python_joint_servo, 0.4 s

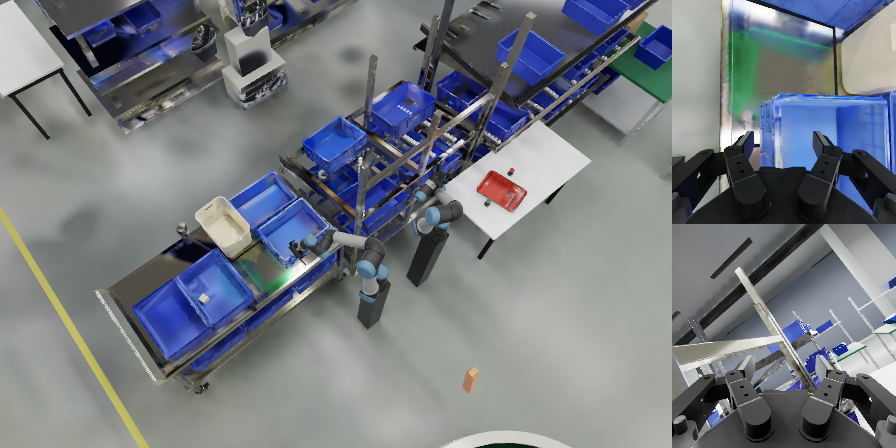R joints -209 -106 144 -248 -141 10, 213 -482 1047, 11 -94 32, -80 -27 -53, 72. L joints -160 -84 114 -146 -83 -71, 486 656 769, 37 27 -89, 93 -1 38, 68. Camera -705 1328 3835, 34 -30 -89, -65 -76 1
right.servo_j([-3.643, -1.858, 2.519, -4.330, -2.455, 0.174])
right.gripper.move(0.072)
left.servo_j([-2.787, -1.471, 1.991, -2.545, -1.442, -1.234])
left.gripper.move(0.068)

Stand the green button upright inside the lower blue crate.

right.servo_j([-3.703, -1.790, 2.508, -4.337, -2.413, 0.154])
right.gripper.move(0.073)
